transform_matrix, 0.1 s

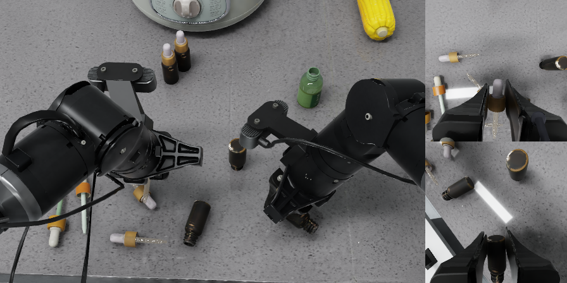R 307 -75 54, 1 38 -93, 76 -60 -24, 22. L 343 86 87, 37 -7 -93, -7 -100 5, 18. Camera 11 -15 690, 51 4 -86, 3 -100 -2
right matrix: 0.651 0.759 0.006 0.307 0.702 -0.605 0.377 -0.075 0.289 -0.241 -0.926 0.054; gripper: 0.022
left matrix: 0.927 -0.069 0.370 0.343 -0.047 -0.997 -0.068 0.086 0.373 0.046 -0.927 0.087; gripper: 0.018

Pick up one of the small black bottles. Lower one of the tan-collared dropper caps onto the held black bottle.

right matrix: 0.794 0.608 -0.024 0.306 0.547 -0.697 0.463 -0.056 0.265 -0.381 -0.886 0.068; gripper: 0.011
left matrix: 0.872 -0.155 0.464 0.336 -0.108 -0.986 -0.126 0.105 0.477 0.060 -0.877 0.110; gripper: 0.006
